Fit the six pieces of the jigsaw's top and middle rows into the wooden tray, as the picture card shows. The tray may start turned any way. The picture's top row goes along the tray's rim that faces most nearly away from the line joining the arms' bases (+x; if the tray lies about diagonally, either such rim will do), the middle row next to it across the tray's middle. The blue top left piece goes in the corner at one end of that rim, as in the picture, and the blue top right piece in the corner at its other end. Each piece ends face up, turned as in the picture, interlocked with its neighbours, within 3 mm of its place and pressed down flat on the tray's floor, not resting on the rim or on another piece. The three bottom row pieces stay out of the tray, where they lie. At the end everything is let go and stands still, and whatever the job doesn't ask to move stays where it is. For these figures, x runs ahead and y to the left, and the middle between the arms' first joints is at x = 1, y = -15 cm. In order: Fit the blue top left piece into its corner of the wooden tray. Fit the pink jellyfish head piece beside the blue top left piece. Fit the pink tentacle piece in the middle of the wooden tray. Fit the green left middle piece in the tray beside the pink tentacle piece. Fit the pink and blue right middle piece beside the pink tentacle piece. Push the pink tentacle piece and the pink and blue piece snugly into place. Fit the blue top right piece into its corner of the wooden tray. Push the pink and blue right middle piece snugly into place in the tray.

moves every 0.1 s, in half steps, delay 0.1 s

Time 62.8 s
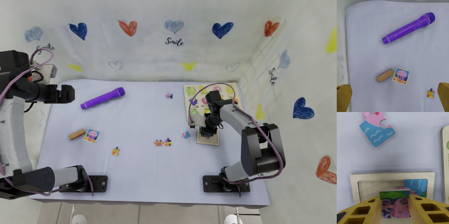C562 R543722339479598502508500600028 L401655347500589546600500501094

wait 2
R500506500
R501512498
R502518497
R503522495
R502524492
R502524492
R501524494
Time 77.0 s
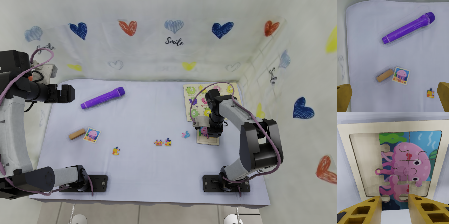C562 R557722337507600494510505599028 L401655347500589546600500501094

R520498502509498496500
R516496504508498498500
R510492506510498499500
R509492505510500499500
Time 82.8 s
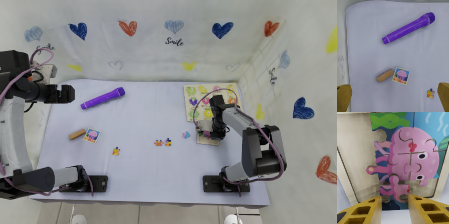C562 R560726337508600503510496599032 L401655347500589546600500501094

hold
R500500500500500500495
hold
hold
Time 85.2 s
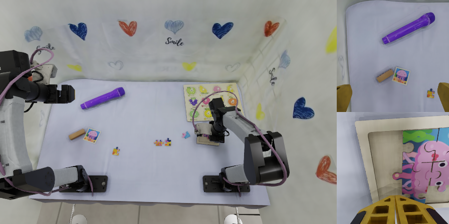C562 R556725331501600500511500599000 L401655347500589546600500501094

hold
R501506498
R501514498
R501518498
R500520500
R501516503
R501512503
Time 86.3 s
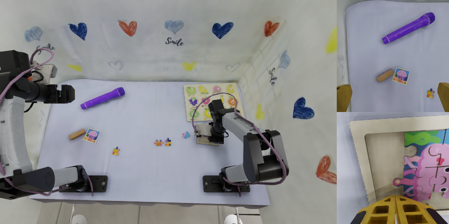C562 R556728331501600500511500599000 L401655347500589546600500501094

R502502508
R502498513
R501498514
R501498514
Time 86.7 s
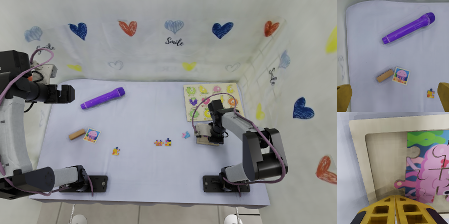C562 R556729331501600499511501599000 L401655347500589546600500501094

R501498514
R501498514
R499498513
R499498513
R499498513
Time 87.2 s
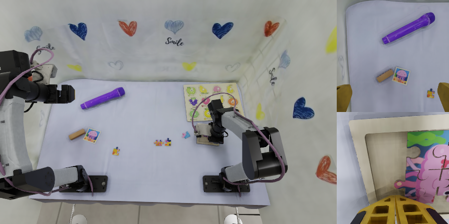C562 R556729331501600498511502599000 L401655347500589546600500501094

R500496512
R499498509
R500498507
R501498503
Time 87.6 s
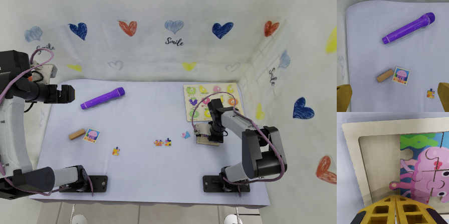C562 R556729333501600500511500599000 L401655347500589546600500501094

hold
R502498497
R502498497
R502498497
R503498495
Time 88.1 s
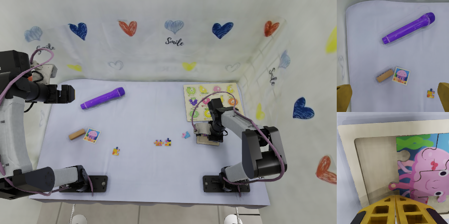C562 R556729333501600501510499599000 L401655347500589546600500501094

R501500494
R501500494
R500500496
hold
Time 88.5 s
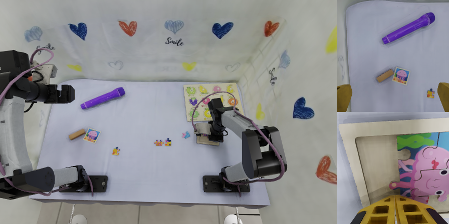C562 R556729333501600500511500599000 L401655347500589546600500501094

hold
hold
hold
R500484496
R501468494
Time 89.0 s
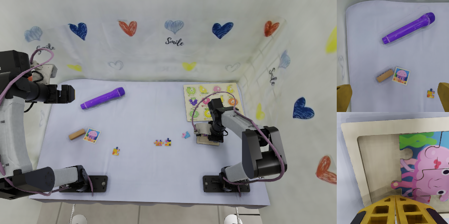C562 R556729332501600499511501599000 L401655347500589546600500501094

R500454496
R499448497
R495462497502516501500
R492478493498532499500
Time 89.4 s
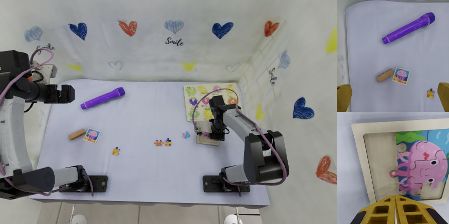C562 R556722333501600501512499599000 L401655347500589546600500501094

R490490494498546499540
R485494498500552500540
R483494502500556500528
R479496504500560500505
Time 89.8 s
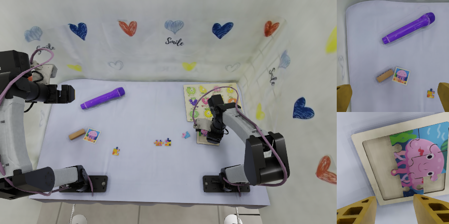C562 R555721332501600499533500594041 L401655347500589546600500501094

R475496507500560500500
R474500506500560500500
R474500506500562500500
R471500506502562501500
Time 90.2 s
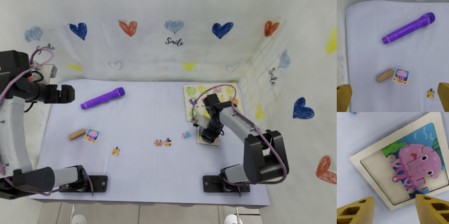C562 R551720333501600498557501582043 L401655347500589546600500501094

R469498510502562501500
R466498511502562501500
R464500511502564501500
R464500511502564501500
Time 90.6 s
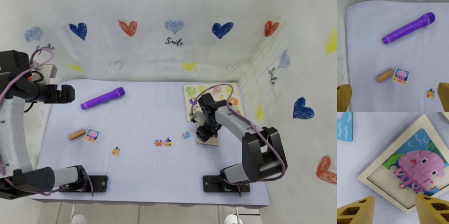C562 R546720334501600498577500564043 L401655347500589546600500501094

R464500511502564501500
R464500511502562501500
R464500511502562501500
R462500510502562501500
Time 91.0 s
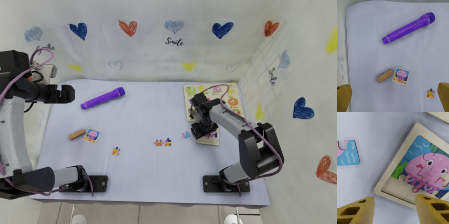C562 R541720335502600498592500540043 L401655347500589546600500501094

R464500511502564501500
R465500510502564501500
R467502509502564501500
R467502509502562501500
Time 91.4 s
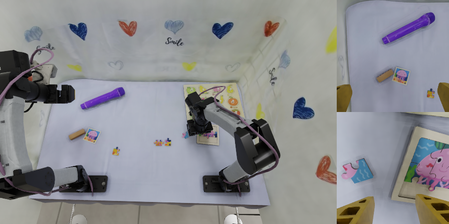C562 R536720336501600497599499512043 L401655347500589546600500501094

R469502510503562499500
R471502511504562500500
R472502509504562500500
R473504510504562500500
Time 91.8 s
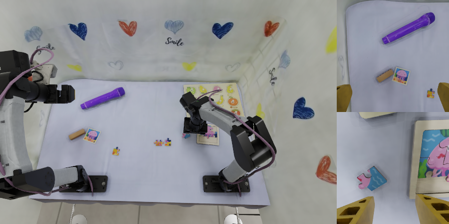C562 R532721336501600497599499484043 L401655347500589546600500501094

R474504513504562500500
R475506516504562500500
R476506514504562500500
R476508514504560500500
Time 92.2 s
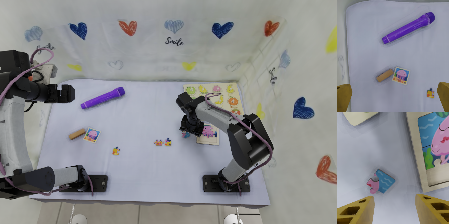C562 R529721336501600496590498457043 L401655347500589546600500501094

R477508512504560500500
R479510513504560500500
R480510514506562501500
R481512512506562501500
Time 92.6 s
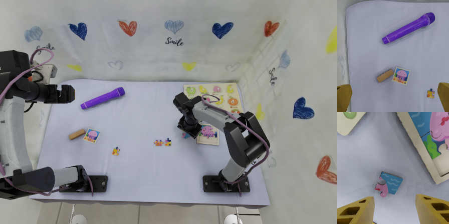C562 R527722337501600496575497434043 L401655347500589546600500501094

R484514512506560501500
R487516511503560502500
R492514509503544502500
R494510506503528499500
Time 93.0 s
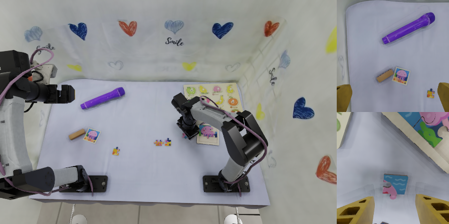C562 R525724338499600497555498416043 L401655347500589546600500501094

R497506505503514499500
R498506503503508499500
R498506503
R498506503
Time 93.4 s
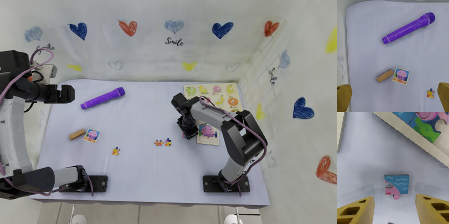C562 R525724338499600498550499413043 L401655347500589546600500501094

R499506502
R502506501
R503506499
R504504498
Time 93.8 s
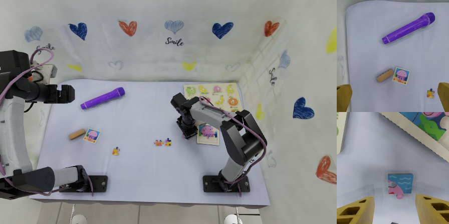C562 R524724339498600499549500413043 L401655347500589546600500501094

R506504497
R506502497
R505502499
R502500501
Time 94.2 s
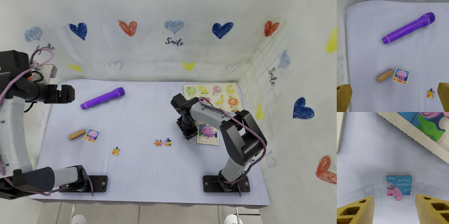C562 R524725338499600498549499413043 L401655347500589546600500501094

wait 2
R504506498500502500500
R506512497
R509516496500504500500
R508516498
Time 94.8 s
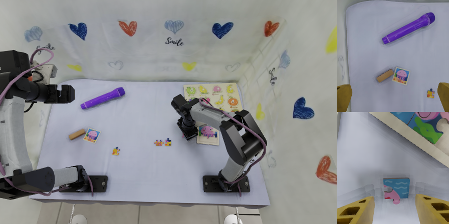C562 R525726337500600498549498413043 L401655347500589546600500501094

R503516502
R501516503
R500516504
R500510504
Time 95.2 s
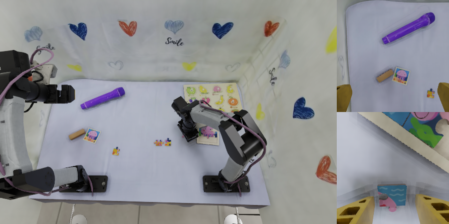C562 R526729336500600498549498413043 L401655347500589546600500501094

R500506504
R500502504
hold
hold
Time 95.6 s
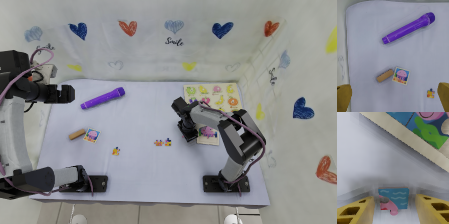C562 R525729337499600499549499413043 L401655347500589546600500501094

hold
R502500501500504500483
R502500501500504500483
R502500501500502500487
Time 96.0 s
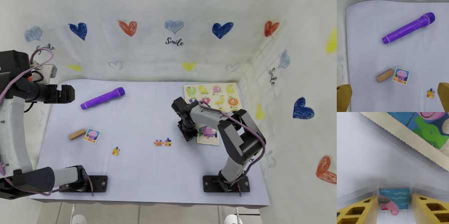C562 R525729337499600499548499412028 L401655347500589546600500501094

R502500501500502500495
R502500501498500499495
R500500500500500500495
R500500500500500500505
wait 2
R500484500
R500470500
R503458499501486498500
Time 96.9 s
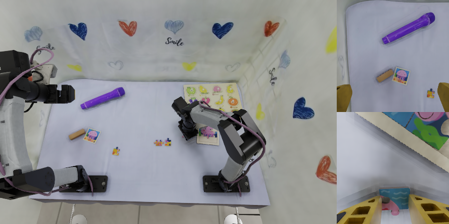C562 R526729337500600498548498412028 L401655347500589546600500501094

R504448505503472495500
R517440510507460495500
R530436512510452494500
R552442514511448493500
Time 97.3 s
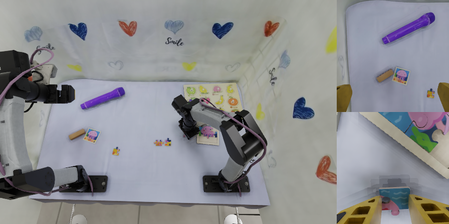C562 R528724337503600499559497419028 L401655347500589546600500501094

R568452518511446493500
R577466519511444493500
R582480514509442492500
R578488512509438492500
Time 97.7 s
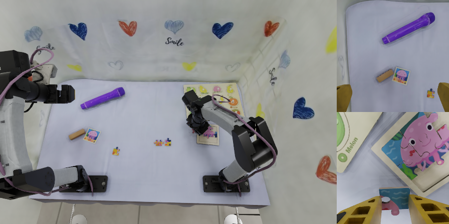C562 R540720340506600504574498433028 L401655347500589546600500501094

R570490519513438494500
R542488519514450496500
R532488521515452497500
R528490523514452499500
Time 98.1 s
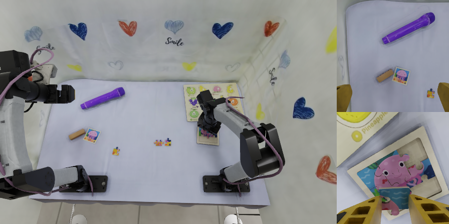C562 R551720341508599507587496451028 L401655347500589546600500501094

R526492519514458499500
R523494520514460499500
R516494521515462502500
R513494521515464502500
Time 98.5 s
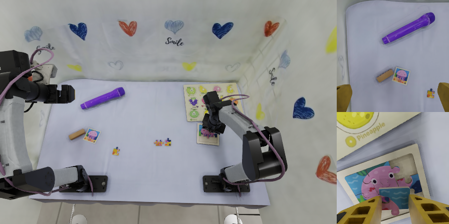C562 R556721342508599510594496466028 L401655347500589546600500501094

R509492521515470502500
R502492520516468504500
R501494519516468504500
R501494519516468504500
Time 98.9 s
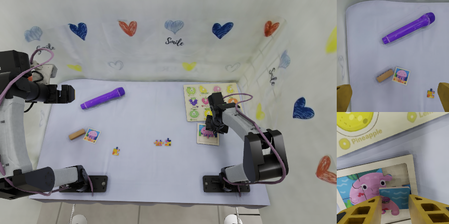C562 R560723342508599513597495477028 L401655347500589546600500501094

R498494520516468504500
R494492519515476506500
R489488519514482508500
R487486518512488507500
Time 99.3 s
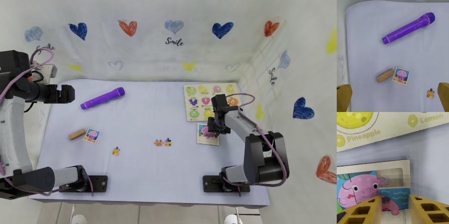C562 R561724342507599516599495487028 L401655347500589546600500501094

R486484517512492507500
R487484515510494506500
R487486515510494506500
R489488512508494507500
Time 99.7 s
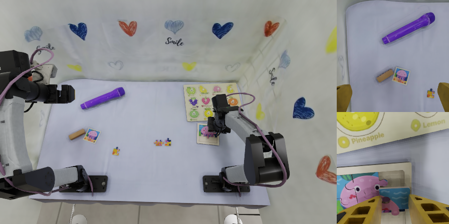C562 R561723344505598518599497489028 L401655347500589546600500501094

R491492508506496506500
R495496504
hold
hold
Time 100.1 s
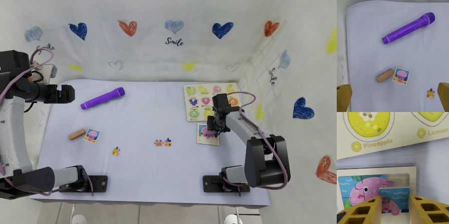C562 R559722345502598521600500491028 L401655347500589546600500501094

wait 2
R503508502
R505514503
R506520506
R506522506
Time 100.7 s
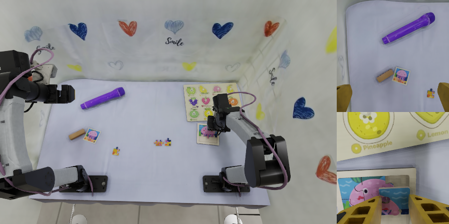C562 R560723345502598522600500491028 L401655347500589546600500501094

R504522505
R503520502
R504518500
R504520500
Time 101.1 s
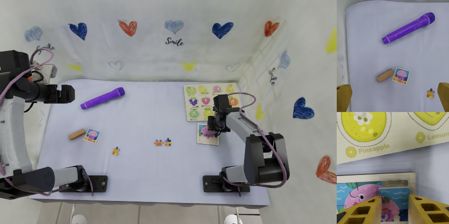C562 R560725346502597522600500491028 L401655347500589546600500501094

R503516499
R501514498
R501510498
R499510497
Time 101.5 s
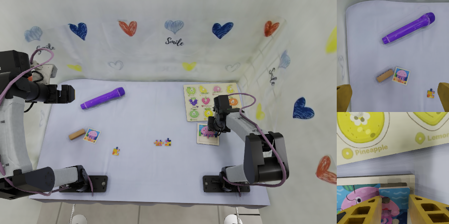C562 R561725346502597523600500491028 L401655347500589546600500501094

R499510497
R500510496
R500508496
R499504497
